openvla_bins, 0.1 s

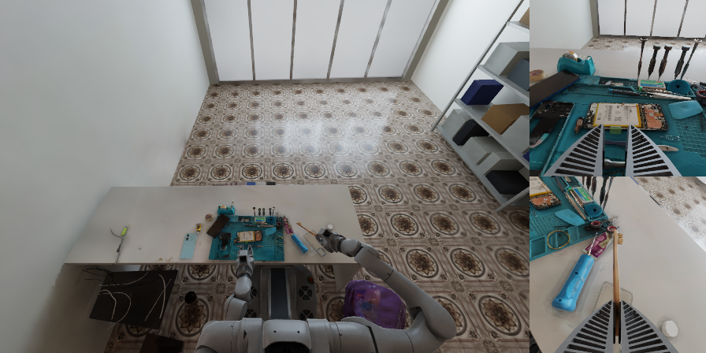R 307 345 1220, -25 10 96, 62 -75 24, 6. L -111 415 1255, -5 -32 95, 100 -7 2, 29. Camera 1289, -3 -66 -75

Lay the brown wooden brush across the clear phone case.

137 132 128 127 129 128 3 128 128 128 128 128 128 67
